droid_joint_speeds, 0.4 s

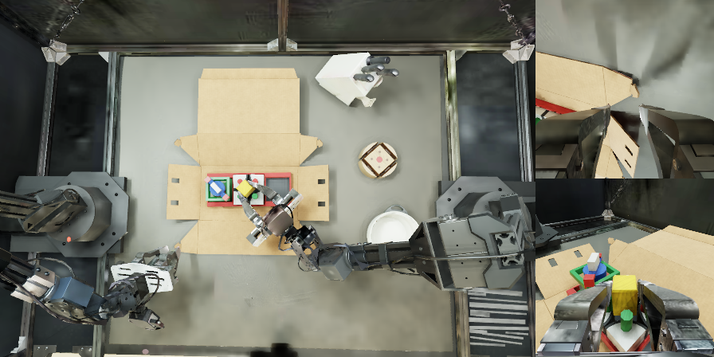R joints 12 37 19 65 -64 -33, 59 77 73, 68 71 -18, 73 -68 3, 28. L joints -50 -6 54 37 55 13, -84 250 53, 37 -31 -87, -2 94 -35, 27. Camera 4 4 860, 10 3 -99, 2 -100 -3

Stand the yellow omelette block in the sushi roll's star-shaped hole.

[0.00, 0.04, 0.03, -0.08, -0.10, 0.16, 0.82, 0.00, 0.00, 0.00, 0.00, 0.00, 0.00, 0.57]
